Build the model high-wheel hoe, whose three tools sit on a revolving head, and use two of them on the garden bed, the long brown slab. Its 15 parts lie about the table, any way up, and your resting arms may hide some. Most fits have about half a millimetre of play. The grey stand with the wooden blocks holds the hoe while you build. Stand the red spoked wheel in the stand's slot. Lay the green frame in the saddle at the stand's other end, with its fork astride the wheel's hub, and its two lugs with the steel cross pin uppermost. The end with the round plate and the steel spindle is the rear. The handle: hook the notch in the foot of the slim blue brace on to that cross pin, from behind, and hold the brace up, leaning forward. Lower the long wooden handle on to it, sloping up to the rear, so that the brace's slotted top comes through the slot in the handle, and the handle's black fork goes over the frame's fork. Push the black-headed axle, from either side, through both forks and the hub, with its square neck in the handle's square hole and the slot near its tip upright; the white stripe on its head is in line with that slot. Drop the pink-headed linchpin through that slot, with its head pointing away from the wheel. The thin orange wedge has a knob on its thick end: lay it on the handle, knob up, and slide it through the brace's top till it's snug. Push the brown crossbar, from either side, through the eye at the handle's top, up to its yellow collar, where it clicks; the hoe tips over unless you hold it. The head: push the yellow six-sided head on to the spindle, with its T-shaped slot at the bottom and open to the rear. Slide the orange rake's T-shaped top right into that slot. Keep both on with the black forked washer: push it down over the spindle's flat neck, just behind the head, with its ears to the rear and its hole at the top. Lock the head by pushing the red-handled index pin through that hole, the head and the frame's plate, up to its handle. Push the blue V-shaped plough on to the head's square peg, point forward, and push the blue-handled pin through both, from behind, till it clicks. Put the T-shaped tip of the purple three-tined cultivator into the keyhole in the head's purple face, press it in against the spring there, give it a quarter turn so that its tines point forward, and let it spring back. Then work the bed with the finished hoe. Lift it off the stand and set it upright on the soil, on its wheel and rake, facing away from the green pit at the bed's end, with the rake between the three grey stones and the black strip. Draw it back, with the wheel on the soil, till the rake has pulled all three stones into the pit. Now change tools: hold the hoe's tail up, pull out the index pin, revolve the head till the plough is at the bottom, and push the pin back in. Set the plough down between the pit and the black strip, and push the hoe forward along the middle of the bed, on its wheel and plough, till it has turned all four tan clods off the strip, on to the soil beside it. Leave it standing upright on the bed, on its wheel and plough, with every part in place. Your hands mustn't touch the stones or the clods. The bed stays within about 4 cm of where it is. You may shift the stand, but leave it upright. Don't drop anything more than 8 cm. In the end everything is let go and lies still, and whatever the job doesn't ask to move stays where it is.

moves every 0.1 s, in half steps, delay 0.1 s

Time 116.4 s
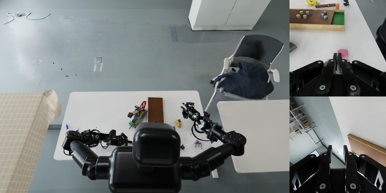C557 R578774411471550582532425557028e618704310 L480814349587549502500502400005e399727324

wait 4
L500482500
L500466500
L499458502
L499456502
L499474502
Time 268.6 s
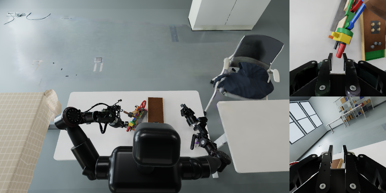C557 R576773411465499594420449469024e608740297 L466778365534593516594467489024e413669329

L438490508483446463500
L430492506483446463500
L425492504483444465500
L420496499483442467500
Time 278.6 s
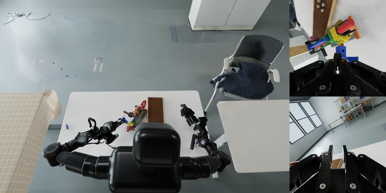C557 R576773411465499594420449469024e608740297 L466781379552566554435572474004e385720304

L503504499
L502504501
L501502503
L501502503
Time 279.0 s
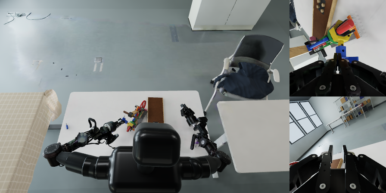C557 R576773411465499594420449469024e608740297 L466781379552566554435572474004e385721304

L504500502e503514495
L504498500e503516495
L503498499
L502500496
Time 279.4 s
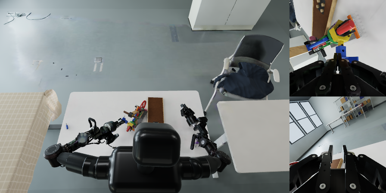C557 R576773411465499594420449469024e608740297 L467781379552567553435572474004e386723303

L502500496
L504500497
hold
hold
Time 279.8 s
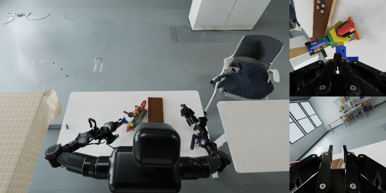C557 R576773411465499594420449469024e608740297 L467781379552566554435572474004e386723303

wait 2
L504504497
L509506495
L510506494
L510506494
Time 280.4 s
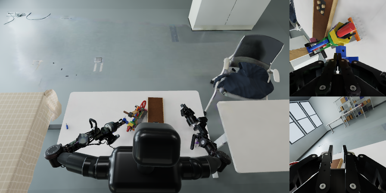C557 R576773411465499594420449469024e608740297 L468782378552566554435572475004e386724303

L510508494
L509506495
L506504496
L504502497
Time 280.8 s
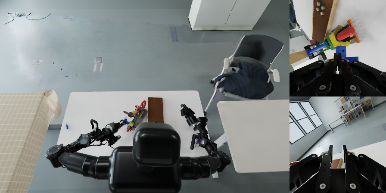C557 R576773411465499594420449469024e608740297 L469783377552566554435572474004e387725303

L504502497
L504502497
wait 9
L502502496500500500514
L502502496500500500509
L501502498498502499505
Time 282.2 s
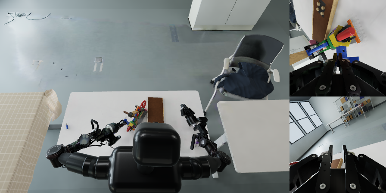C557 R576773411465499594420449469024e608740297 L470783377552566554435572475009e387726303

hold
hold
hold
hold
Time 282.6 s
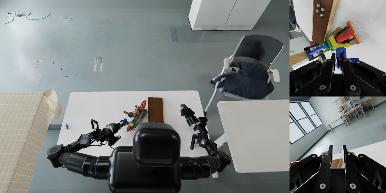C557 R576773411465499594420449469024e608740297 L470784377553566553435572475013e386725303

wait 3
L485480484500500500507
L470462470500500500507
L450462469514502513505
L437470474526506524500
L431486482534514534500
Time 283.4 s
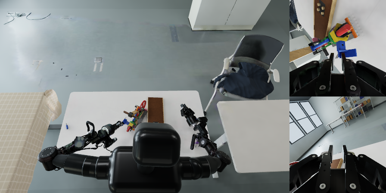C557 R576773411465499594420449469024e608740297 L463776373550565557431570481019e383716297

L427500491539516543500
L427508494536518549500
L428510492534520550500
L429510495531522551500
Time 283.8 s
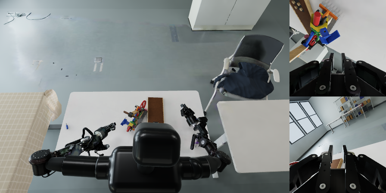C557 R576773411465499594420449469024e608740297 L448774372538560570411545510019e380704291

L427514494528522553500
L427512496522522555500
L426516493520524556500
L427516496517526557500
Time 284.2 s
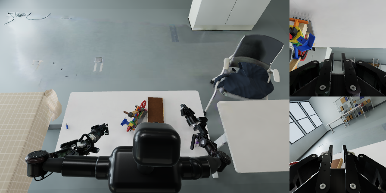C557 R576773411465499594420449469024e608740297 L434776371528557577406503533019e380697289

L427518496514524558500
L428516498511524559500
L428520496509524560500
L430520497507524559500
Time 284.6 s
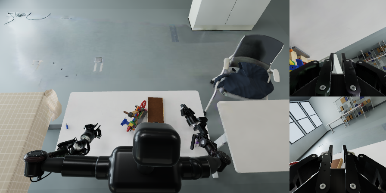C557 R576773411465499594420449469024e608740297 L420780371518559579422460548019e381693288

L431520496504524560500
L430520497502524561500
L432522498500524560500
L435524497498524559500
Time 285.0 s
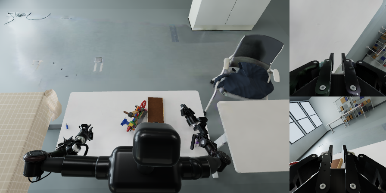C557 R576773411465499594420449469024e608740297 L405785370505562578459430558019e381692288

L436526498496524558500
L439528497495524560500
L441528498494524559500
L441530498493524556500
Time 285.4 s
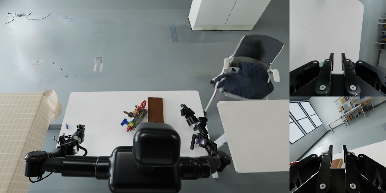C557 R576773411465499594420449469024e608740297 L390790370491563577506423564019e381695288

L438530499492524558500
L441534498492524558500
L443534499490524557500
L442538496488526557500
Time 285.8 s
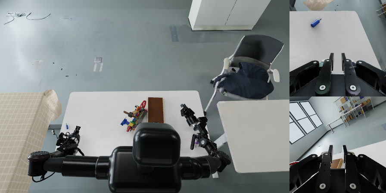C557 R576773411465499594420449469024e608740297 L375796370477560576550440563019e380701290

L440538500490526557500
L441540498490526557500
L445542498489528555500
L452538499489524546500
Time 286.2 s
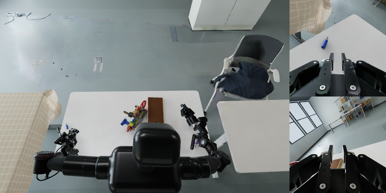C557 R576773411465499594420449469024e608740297 L361802370467553578581474552019e381709293

L459534498491520538500
L471526499493516528500
L479524497493512519500
L493514501496508509500
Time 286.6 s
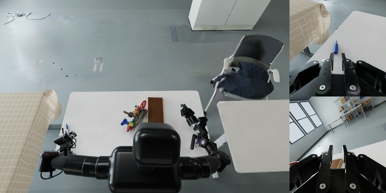C557 R576773411465499594420449469024e608740297 L352808369464549579591500541019e382716295

L503508499
L507506499
L505506498
L505506498
L505506498
L505506498
L505506498
L505504498
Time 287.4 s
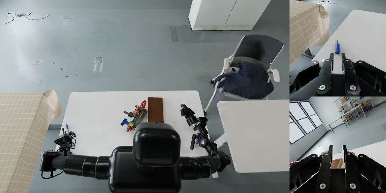C557 R576773411465499594420449469024e608740297 L351808370465549580592503539019e383718296

L503504499
hold
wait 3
L495508511
L489514519
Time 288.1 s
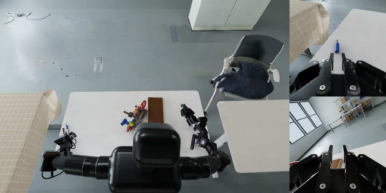C557 R576773411465499594420449469024e608740297 L351809370465550580592503539019e383718296

L489512523
L495506515
L497504512502498501500e504518491
L494504513e505520489
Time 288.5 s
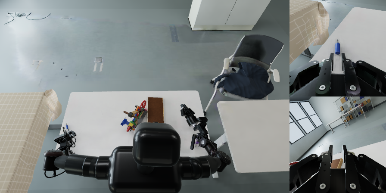C557 R576773411465499594420449469024e608740297 L350812373465549580592503538019e384722297

L489508508
L493508510
L497506512
L496504513
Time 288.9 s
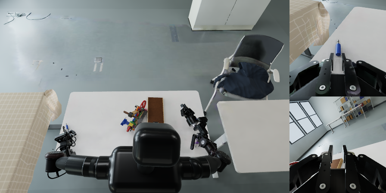C557 R576773411465499594420449469024e608740297 L348814375464549579592503539019e385725296

L496502509
L497500505
L498498504e502508492
L501498503e500506491
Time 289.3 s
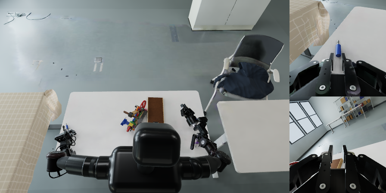C557 R576773411465499594420449469024e608740297 L348814376465549580592503539019e386727297

hold
hold
hold
L499498502502500501480
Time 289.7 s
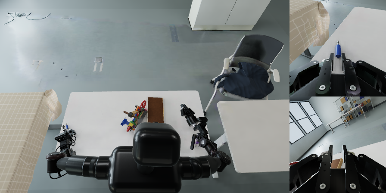C557 R576773411465499594420449469024e608740297 L348814376465549580592503539019e386727296

L499498502502500501480
L500500500500500500492
hold
hold
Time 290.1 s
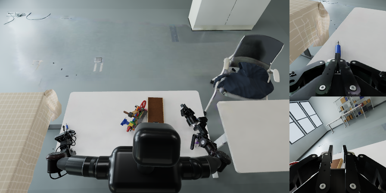C557 R576773411465499594420449469024e608740297 L348814376464549580592503539000e386727296

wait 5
L497498501500500500520
L497498501500500500520
L499498502500500500514
hold
hold
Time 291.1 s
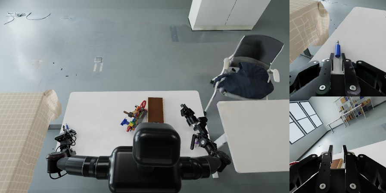C557 R576773411465499594420449469024e608740297 L348814376465549580592503539019e386727296

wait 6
L504492487
L510484476
L510486469
L510488474
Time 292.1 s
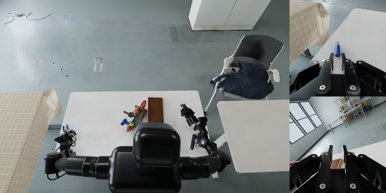C557 R576773411465499594420449469024e608740297 L349812374464549580592502539019e384724294

L508492479
L503496488e499500479
L503496490e500502478
L502496486
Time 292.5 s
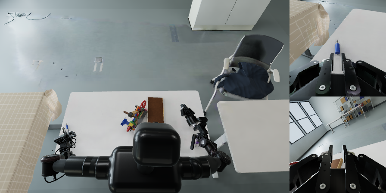C557 R576773411465499594420449469024e608740297 L350810371465549580592503539019e383721291

L507496486
L503492488
L503494488
L503496490e500502482
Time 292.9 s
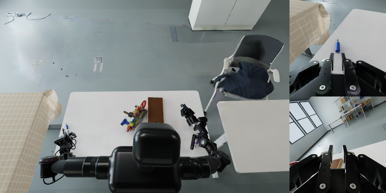C557 R576773411465499594420449469024e608740297 L352809368465549580592503539019e383720289

L503498495e502506483
L500502496
L504506497
L503504499
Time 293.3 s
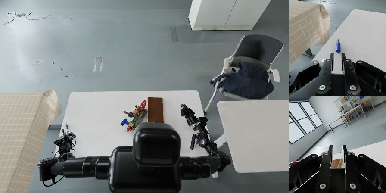C557 R576773411465499594420449469024e608740297 L351808368464549580592503539019e383720287

hold
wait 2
L497504507511500505510
L493506514520500510510
L497512516522500509506
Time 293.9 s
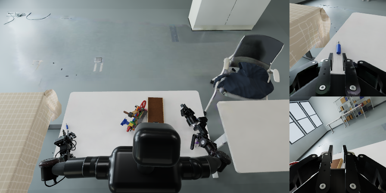C557 R576773411465499594420449469024e608740297 L351808369463544582592504539025e384724287

L496510518524500510500e538578490
L497510516522500510500e544578483
L492512507517496506500
L496508503508498502500
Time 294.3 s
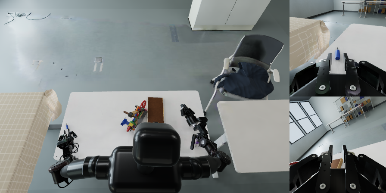C557 R576773411465499594420449469024e608740297 L349809373461527588592504539028e391737285

hold
hold
hold
L496504513
L491510522
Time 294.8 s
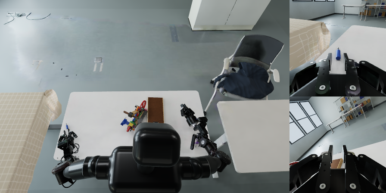C557 R576773411465499594420449469024e608740297 L349810373461525588592504540028e393741286

L490508524
L495506515
L494504513e518520504
L494506513e520522505
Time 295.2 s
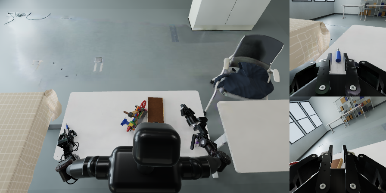C557 R576773411465499594420449469024e608740297 L347811377461525589592504539028e396744289

L492506507
L497506512
L498504514
L496504513
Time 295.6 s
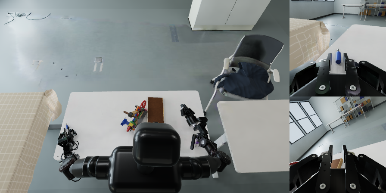C557 R576773411465499594420449469024e608740297 L346813379461525589592504539028e399748291

L496502509
L498502504
L501500503
hold
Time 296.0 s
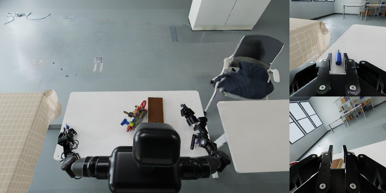C557 R576773411465499594420449469024e608740297 L346813381461525588592504540028e401749294

hold
hold
L498500499500500500471
L498500499500500500471
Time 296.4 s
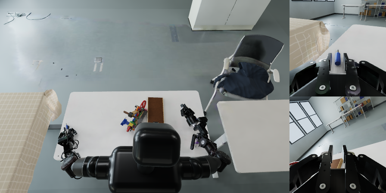C557 R576773411465499594420449469024e608740297 L346813381461525589592504540022e401749294

L500500500500500500484
L502500501500500500488
L500500500500500500488
L500500500500500500488
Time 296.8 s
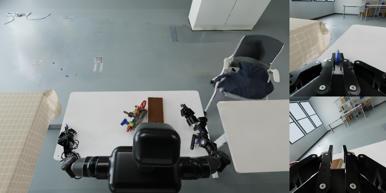C557 R576773411465499594420449469024e608740297 L346813381461525588592504540012e400748293

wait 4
L500472500
L500442500
L537448491492524503490
L578470486484546501490
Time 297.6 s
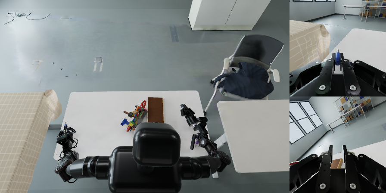C557 R576773411465499594420449469024e608740297 L347806381463525589593504537012e394742288

L599488479481552498490
L608492479482552496490e476450466
L613492482485548495490e484462474
L609482491490542493490
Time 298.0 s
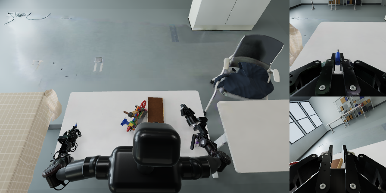C557 R576773411465499594420449469024e608740297 L370804378498537593600504501012e387730281

L611478496494540490490
L611476500495538491490
L612474499497536492490
L613468501500536491490
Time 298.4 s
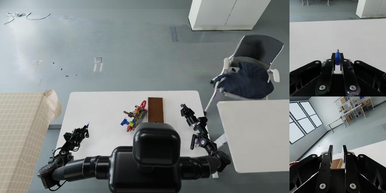C557 R576773411465499594420449469024e608740297 L394800378527541587596497472012e384724280

L612468494500534491490
L611468487501530489490
L610472471497528488490
L608476461495526487490
